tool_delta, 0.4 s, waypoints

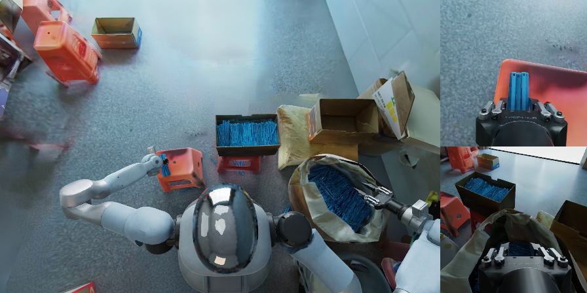R 590 978 120, -40 68 61, 83 0 55, 41. L -370 1347 317, -6 97 25, 97 0 26, 41. Camera 1677, -1 95 30, 100 1 0

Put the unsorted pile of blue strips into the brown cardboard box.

R500500500500500500501 L535603400494500507459
